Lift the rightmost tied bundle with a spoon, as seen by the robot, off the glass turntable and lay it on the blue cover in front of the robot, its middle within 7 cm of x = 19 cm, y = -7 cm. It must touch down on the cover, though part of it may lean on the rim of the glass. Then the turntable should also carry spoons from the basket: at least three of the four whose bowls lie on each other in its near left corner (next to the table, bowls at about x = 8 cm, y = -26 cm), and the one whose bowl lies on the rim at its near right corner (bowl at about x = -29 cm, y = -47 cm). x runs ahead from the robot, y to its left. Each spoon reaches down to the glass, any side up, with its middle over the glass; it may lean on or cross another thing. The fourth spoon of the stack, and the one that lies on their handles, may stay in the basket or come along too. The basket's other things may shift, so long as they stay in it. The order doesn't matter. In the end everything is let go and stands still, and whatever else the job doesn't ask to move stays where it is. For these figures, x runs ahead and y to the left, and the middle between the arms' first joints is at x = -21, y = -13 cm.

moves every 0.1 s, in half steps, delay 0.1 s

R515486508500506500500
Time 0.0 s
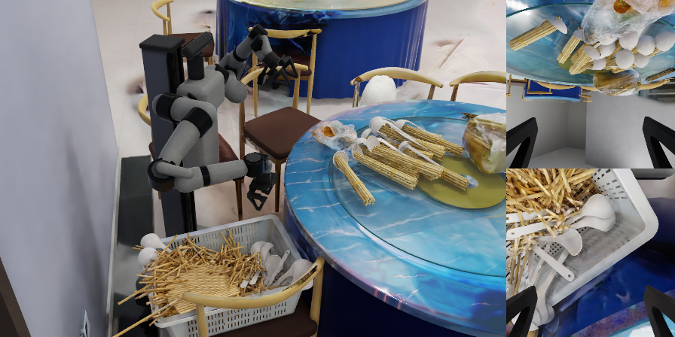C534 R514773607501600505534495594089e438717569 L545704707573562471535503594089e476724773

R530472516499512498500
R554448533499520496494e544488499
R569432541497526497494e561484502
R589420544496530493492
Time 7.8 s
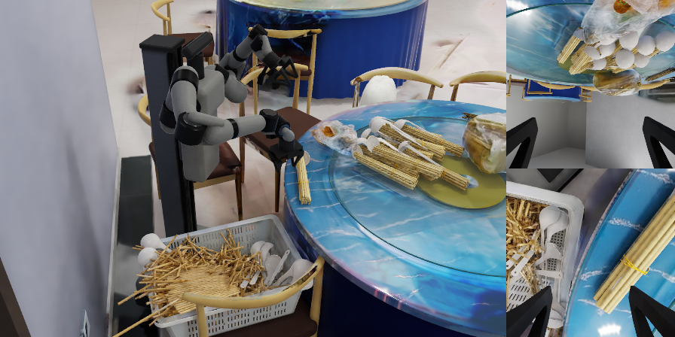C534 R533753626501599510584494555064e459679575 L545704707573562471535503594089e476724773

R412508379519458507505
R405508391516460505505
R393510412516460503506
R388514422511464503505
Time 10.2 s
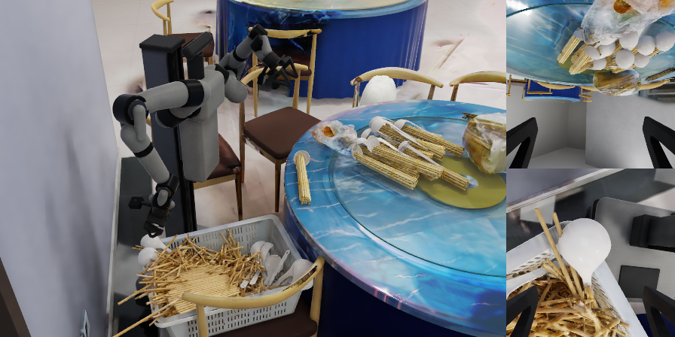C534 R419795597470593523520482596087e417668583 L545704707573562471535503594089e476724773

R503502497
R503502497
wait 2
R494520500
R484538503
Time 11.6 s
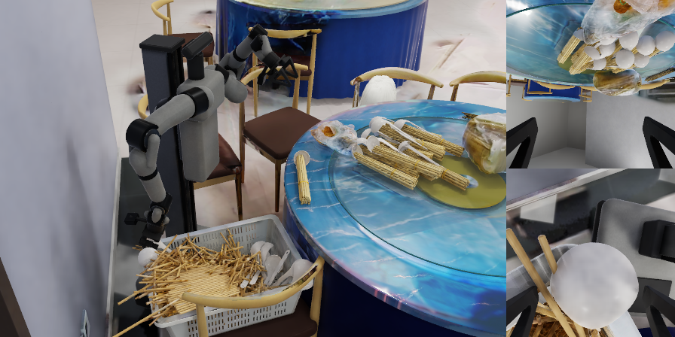C534 R411815600471593522518483597081e426685574 L545704707573562471535503594089e476724773

R499500498500500500480
R499500498498500501484
R499500498498500501484
R499500496498500501484
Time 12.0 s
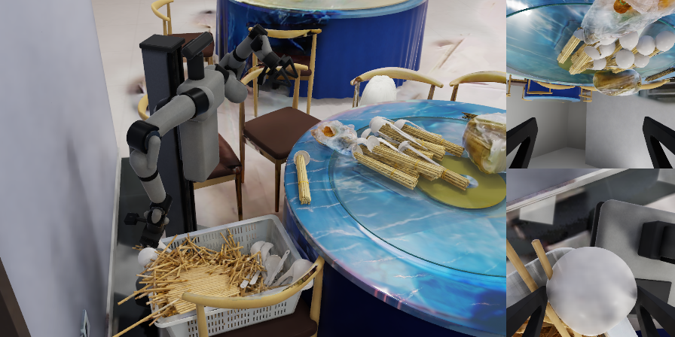C534 R411816601471593522519483597071e426686574 L545704707573562471535503594089e476724773

hold
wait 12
R484482497
R470462497
R455442497
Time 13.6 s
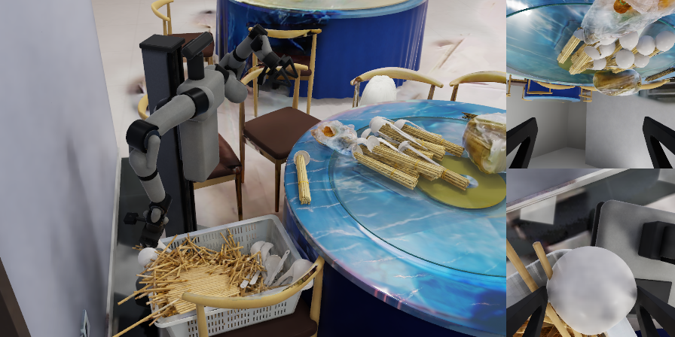C534 R409814601470593522519483597070e425684575 L545704707573562471535503594089e476724773

R459438496502502499486
R473430494499502496486
R481424493497504497486
R508404491496506493490
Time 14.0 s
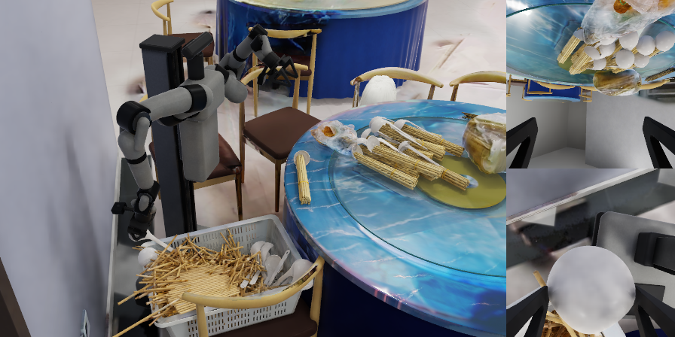C534 R402801600471593522519483597069e418671582 L545704707573562471535503594089e476724773

R523388487495506491490
R543382484492508488490
R556386478490508487490e551388583
R577398484491508484490
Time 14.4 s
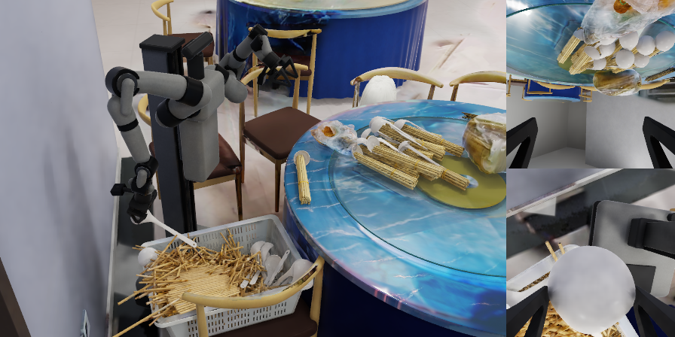C534 R409780598480596519521485597069e410652600 L545704707573562471535503594089e476724773

R578408501494512487490
R606424496490512482490
R635436483486510475490
R658440489489510470490e335610536
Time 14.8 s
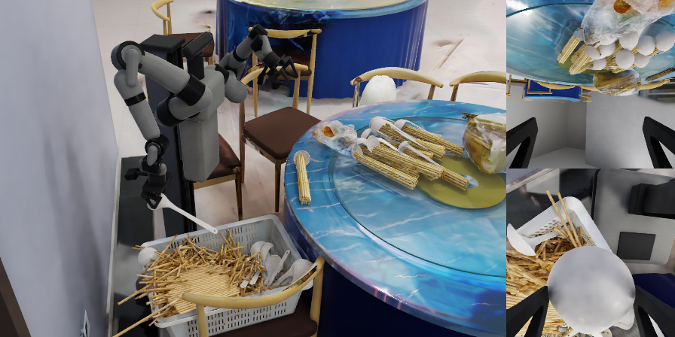C534 R426764597490598515526488596069e410642614 L545704707573562471535503594089e476724773

R680436486487506464490e390602488
R682438487485506467490e459566448
R667448484485506473490
R646466492490510482490
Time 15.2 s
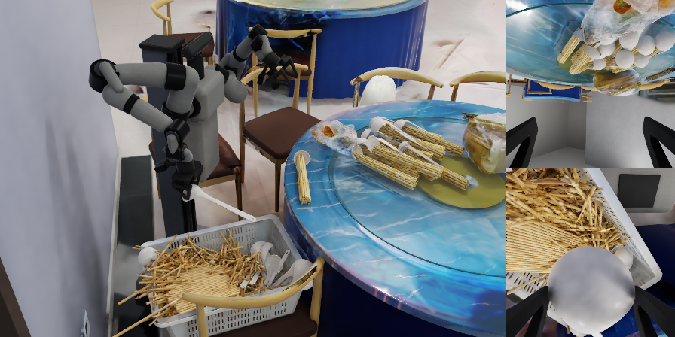C534 R458753594511599506532491594068e393656612 L545704707573562471535503594089e476724773

R642476498493510485490
R641484502496512489490e566522404
R641488502497514490490e575534403
R647488496493514490490
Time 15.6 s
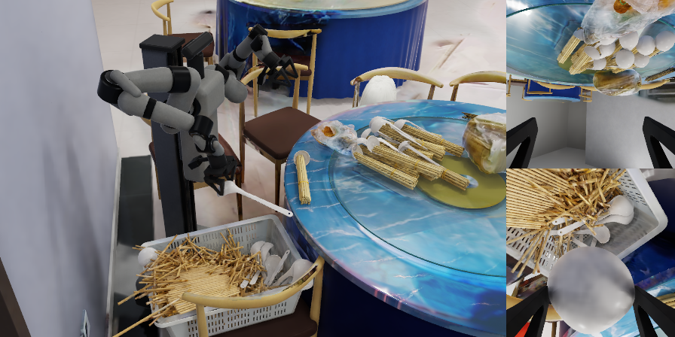C534 R487748593521598499541492591068e406658595 L545704707573562471535503594089e476724773

R654488498493514490490
R647500500496516493490
R645504503498516494490
R646502505498518494490
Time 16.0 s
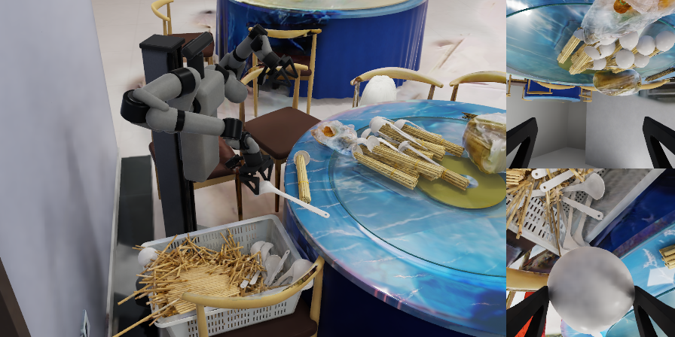C534 R518746590527596490552495585068e426666579 L545704707573562471535503594089e476724773

R648500504498518492490
R649500508498516492490
R649500506498516492490
R649506508498514494490
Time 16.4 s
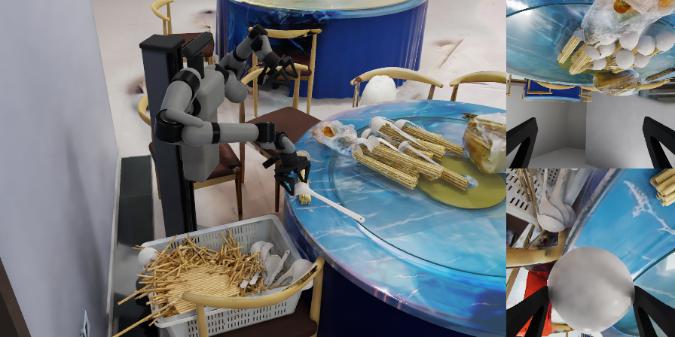C534 R548746588530594482564495577068e450678573 L545704707573562471535503594089e476724773

R647510509498512494490
R643516508499510496490
R637520510499506496490e619570553
R623526510e613562566
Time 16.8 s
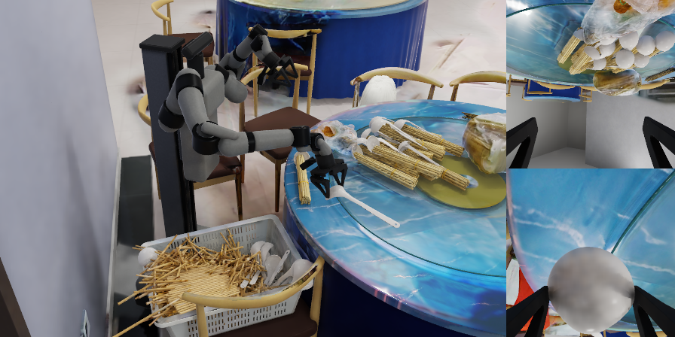C534 R577748587531592477572494569068e475690578 L545704707573562471535503594089e476724773

R612534516502500499490
R584530516
R563514522
R533502519502494499490
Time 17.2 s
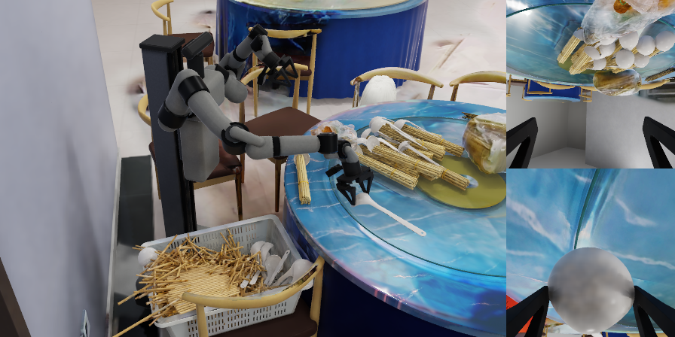C534 R596755586529592476573494568068e493698591 L545704707573562471535503594089e476724773

R513492508
R507488502
R505488494
R503492497
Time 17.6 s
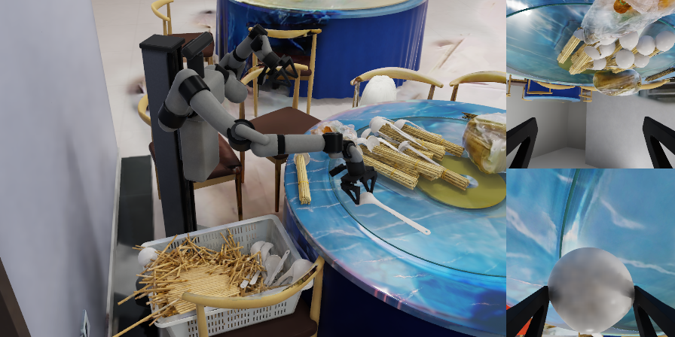C534 R599756588529593476572495569068e497698596 L545704707573562471535503594089e476724773

R503492497
R503492497
R501496497
hold
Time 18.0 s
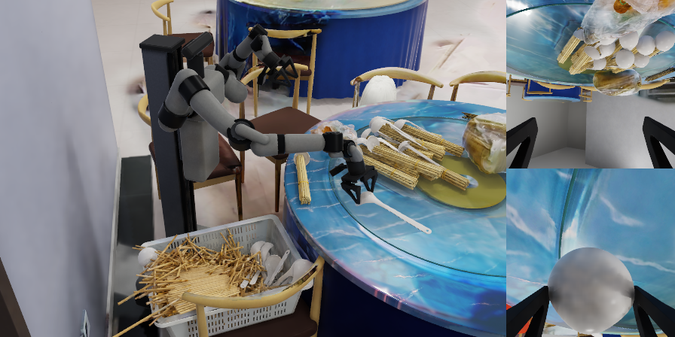C534 R599755588530592477572494569068e497698596 L545704707573562471535503594089e476724773

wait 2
R502518499
R504536499
R502546499
R499552504
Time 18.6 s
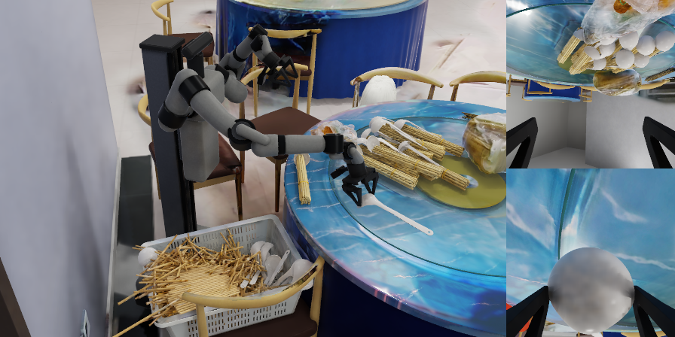C534 R600757587531592476572494569068e498698596 L545704707573562471535503594089e476724773

R497542505
R497532505
R499520504502500499518
R499512504502502499518
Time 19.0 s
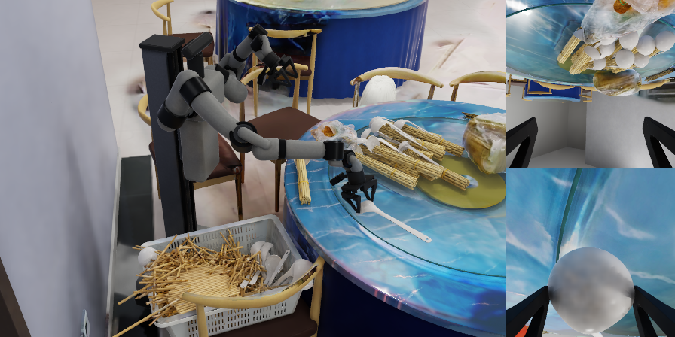C534 R600764587531592476572494570069e499701598 L545704707573562471535503594089e476724773

R499508503500502500514
R499506503
R497506505
R497508505
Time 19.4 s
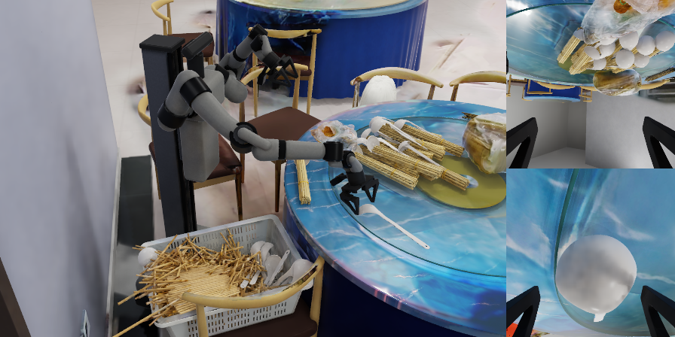C534 R600764587532592476572493569084e499701598 L545704707573562471535503594089e476724773

R496506501
R497506499
hold
hold
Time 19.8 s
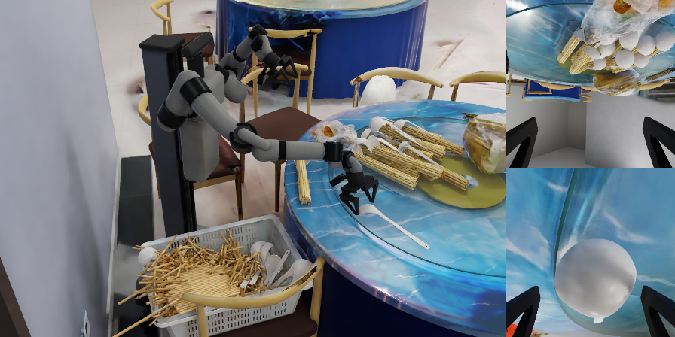C534 R600765588531592476572493569084e498702597 L545704707573562471535503594089e476724773

hold
R493478504
R487456510
R474430517502500499500
R466410513
R438422511506508500500
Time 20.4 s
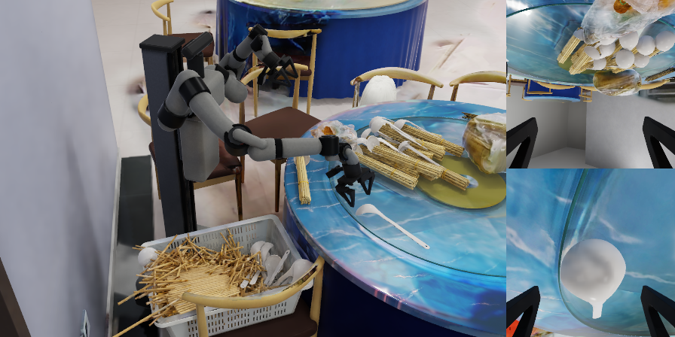C534 R596757592530593478572493569084e493700591 L545704707573562471535503594089e476724773

R411448511513514500500
R380494504518518503494
R363526497523524506494
R356544496525526507492
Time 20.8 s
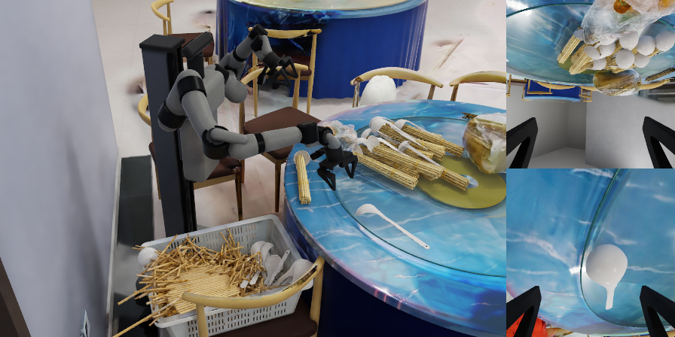C534 R578747597529595486578485561080e476694578 L545704707573562471535503594089e476724773

R360540502526524504500
R363532505526524504493e381472468
R365532504526526504495e383462482
R365538504526526504493
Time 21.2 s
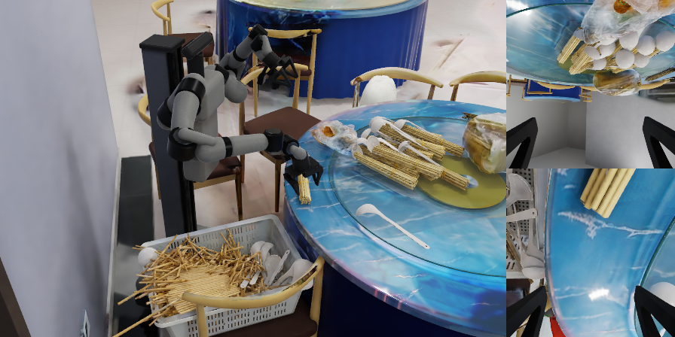C534 R549755600525597501587477543071e452689570 L545704707573562471535503594089e476724773

R365542502526524504495
R373560504524524503492
R384574503522522504494
R406600502518518505500
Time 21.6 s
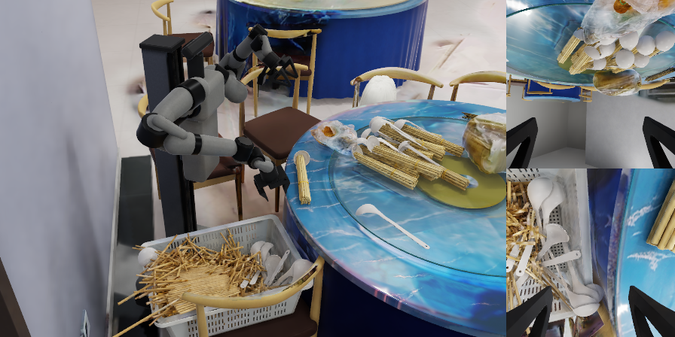C534 R524765602524596515593473523062e434680571 L545704707573562471535503594089e476724773

R431614500513512502500
R460630500508506500500
R479638494
R494640502
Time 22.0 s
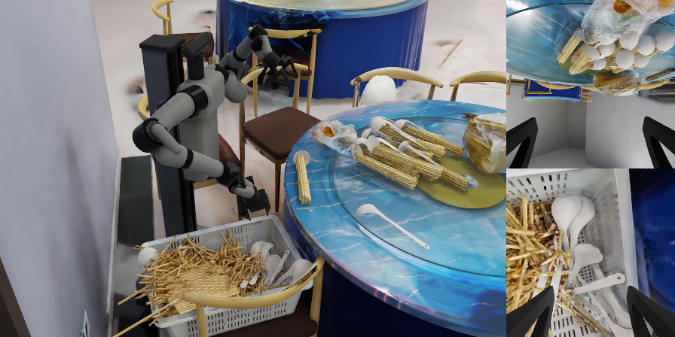C534 R511789601524595521595473514060e432686571 L545704707573562471535503594089e476724773

R499640504
R503622503
R509602503e530582508
R510570505
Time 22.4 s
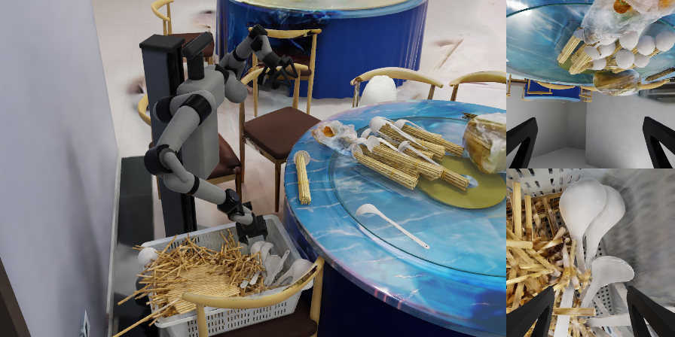C534 R510816599523595521596474513060e438705569 L545704707573562471535503594089e476724773

R506546506
R505520509
R506508500
R510498497
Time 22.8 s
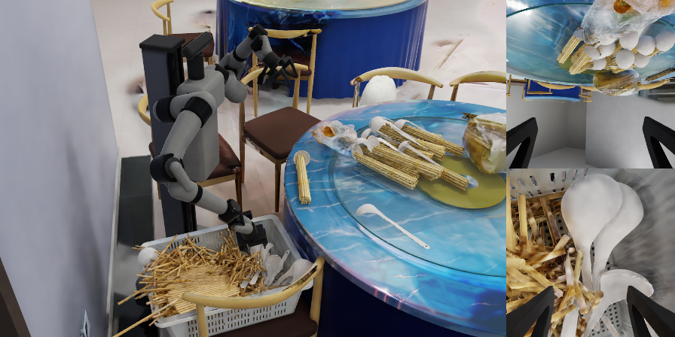C534 R509824600523595522596474513060e441712571 L545704707573562471535503594089e476724773

R510496497
R510498497
R510498497
R506498498
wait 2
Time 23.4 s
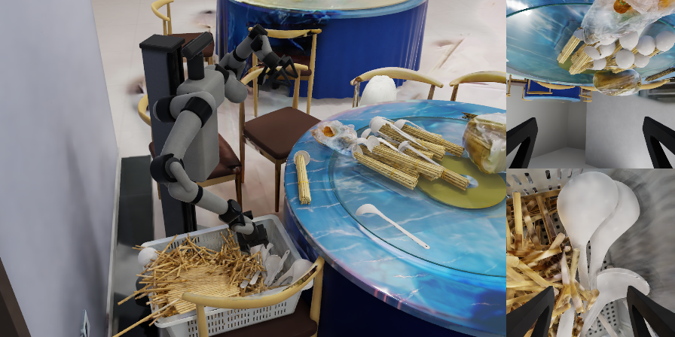C534 R510824600524595521595473513060e441713571 L545704707573562471535503594089e476724773

hold
R506516505
R509534510
R511550515
R509556522
R511558522
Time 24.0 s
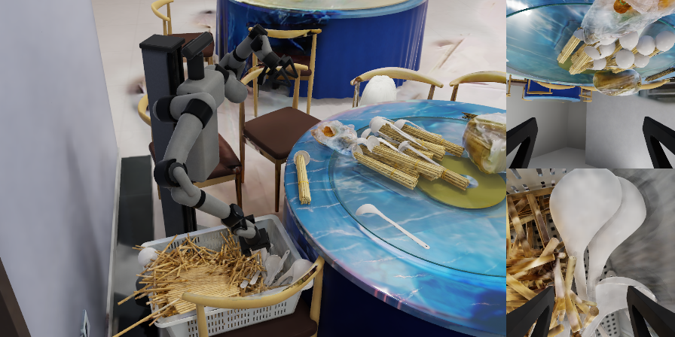C534 R513831601524595521595473514060e443719572 L545704707573562471535503594089e476724773

R513556521
R512548519
R509540516
R503522510503500501460
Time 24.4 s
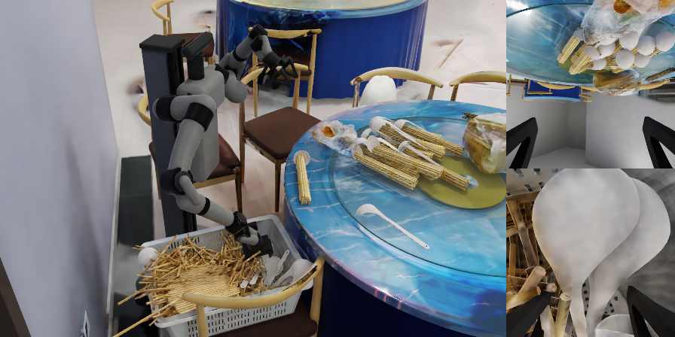C534 R515841604524595521595473514060e446728576 L545704707573562471535503594089e476724773

R499508504501502502460
R499502498500502500460
R497502499500502500474
R497502499500500500478
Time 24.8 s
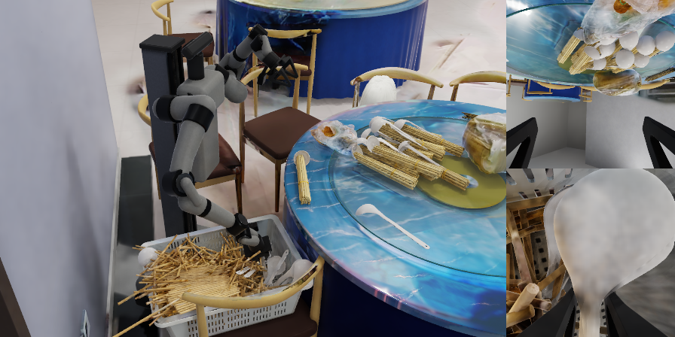C534 R515843605524595522595473514016e447730577 L545704707573562471535503594089e476724773

R501500497500500500491
R504500499500502500494
R504500499500502500494
R504500499500500500494
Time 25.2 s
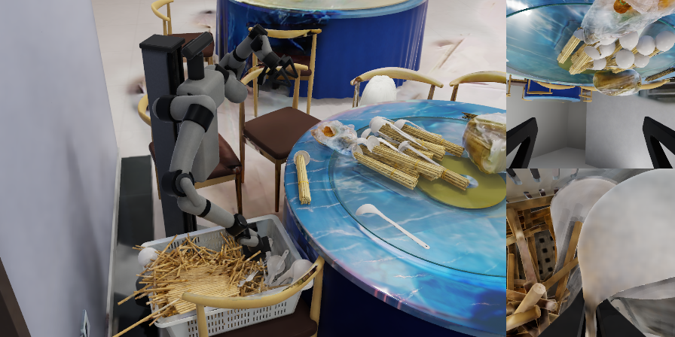C534 R515844605524595522595473513006e447730577 L545704707573562471535503594089e476724773

hold
hold
hold
hold
R503488501508506500494
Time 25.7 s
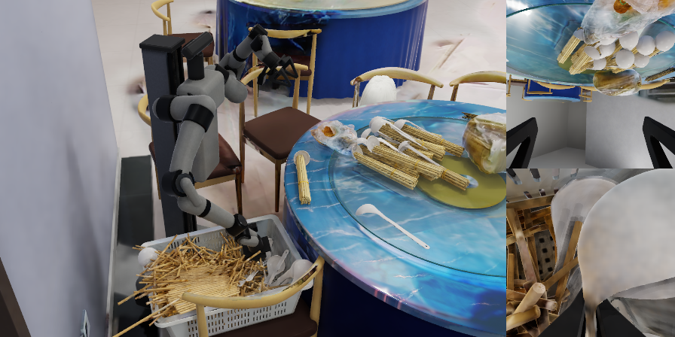C534 R515844605524595522595473514006e447730577 L545704707573562471535503594089e476724773

R503476503516512497494
R502464499524516495494
R506456505527518494494
R503456503528518496494
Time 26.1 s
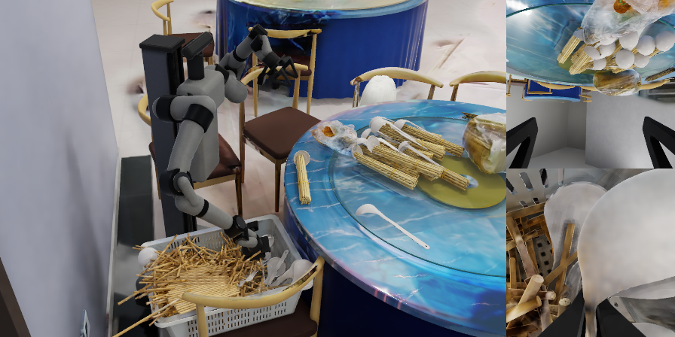C534 R515840604527591530596471501006e445728576 L545704707573562471535503594089e476724773

R502456508530518495494
R503456510530518495494
R502458512530518495494
R498458515532518494494
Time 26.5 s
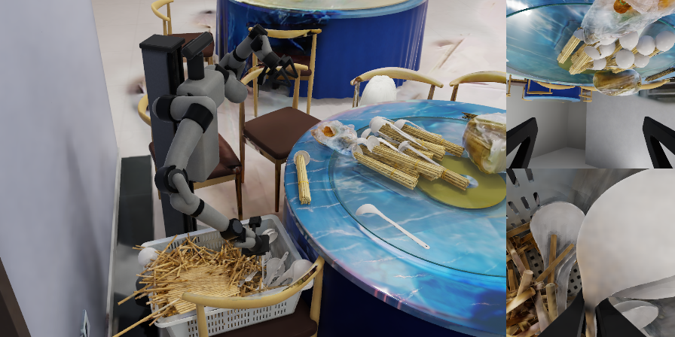C534 R517831603535583542594469483006e442724573 L545704707573562471535503594089e476724773

R497456518532518496494
R491446526525514499494
R485436534519508500494
R477434534509500503494
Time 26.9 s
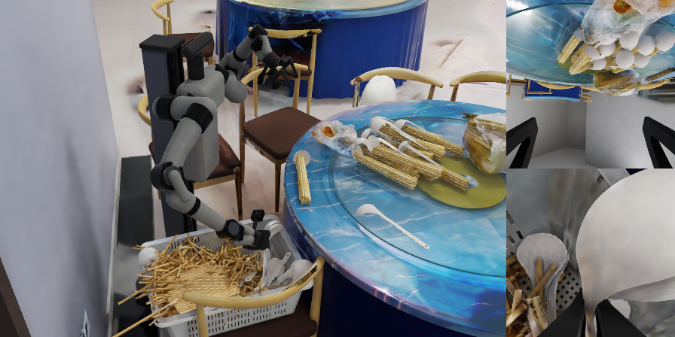C534 R520820606545573552589469466006e440719572 L545704707573562471535503594089e476724773

R477434520
R487414506490496501494
R489400499484494501494
R484380497475490501494
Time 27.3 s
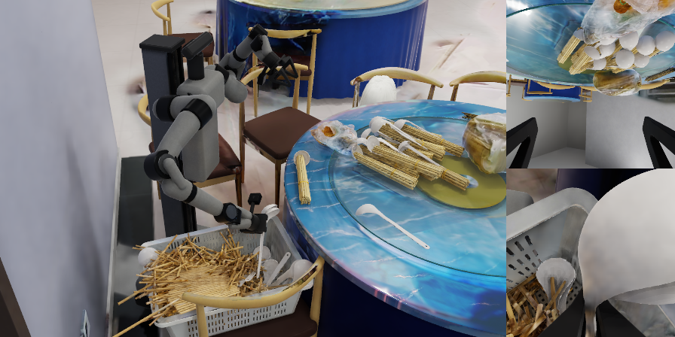C534 R517805611543574553590470468006e436706570 L545704707573562471535503594089e476724773

R481368493471488503494
R484360495471488503494
R485362492470488503494
R509368501467488502494
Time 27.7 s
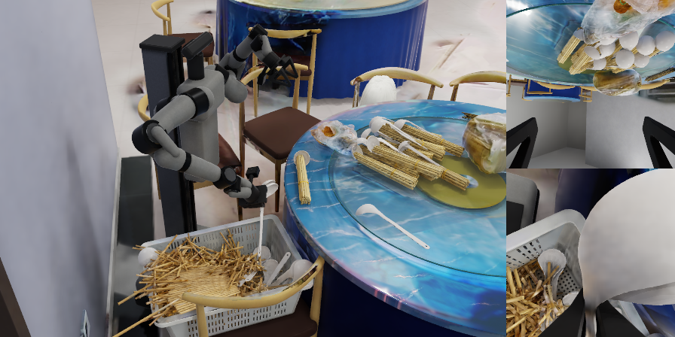C534 R515778612539582541592466481006e431683571 L545704707573562471535503594089e476724773

R536372510466488500494
R576396522471486494494
R606418532476486491494
R622452544482486491494
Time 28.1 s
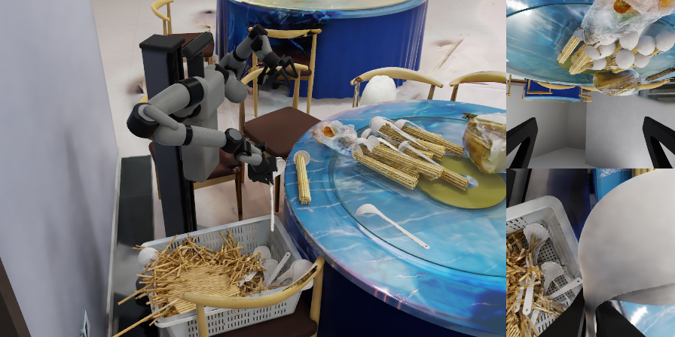C534 R526755613537590524593462497006e431675574 L545704707573562471535503594089e476724773

R629474544485488492494
R632486541485490492494e630554501
R634484546487488492494e632538520
R635482544484488490494
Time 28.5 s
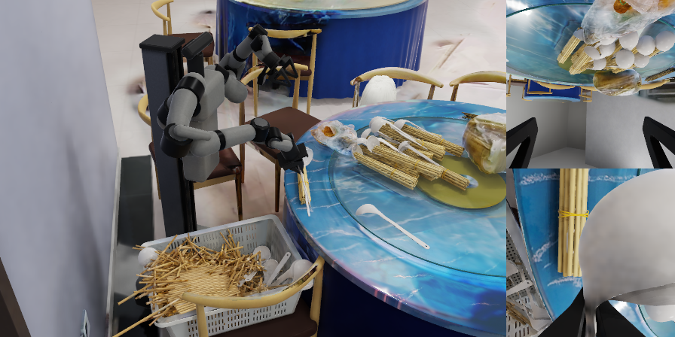C534 R552750619541590516590458508006e454688571 L545704707573562471535503594089e476724773

R637482543484490490494
R631494543487490493494
R631500543489490493494
R624508541491490492494
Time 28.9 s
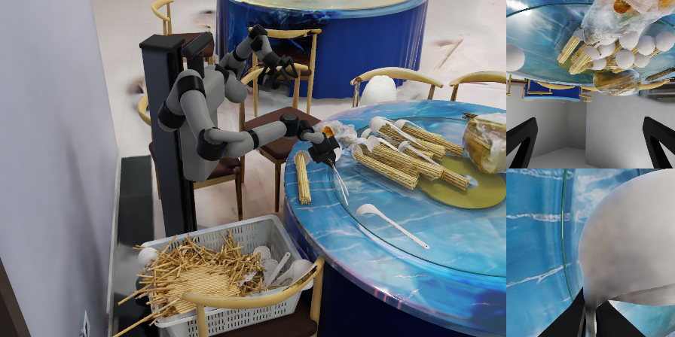C534 R581748625546588509587453517006e478696580 L545704707573562471535503594089e476724773

R617514541494490494494
R607518536494490495494e577536579
R601524534496492495494e570532583
R568528531499494498494
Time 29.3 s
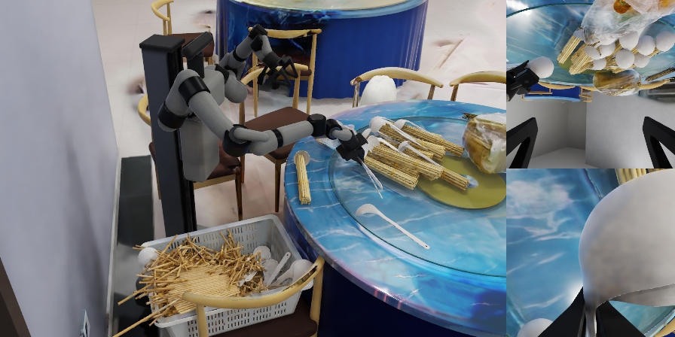C534 R606748630551586507583449523006e495701594 L545704707573562471535503594089e476724773

R544526526500494500494
R524508516
R507504502
hold
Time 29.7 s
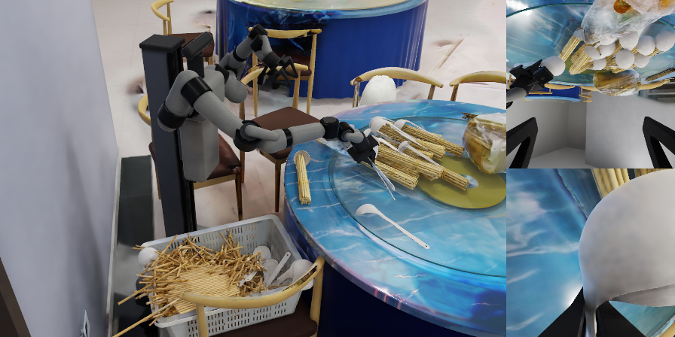C534 R615752634550586509582449525006e502704604 L545704707573562471535503594089e476724773

R499502496
R497502497
R497504497
hold
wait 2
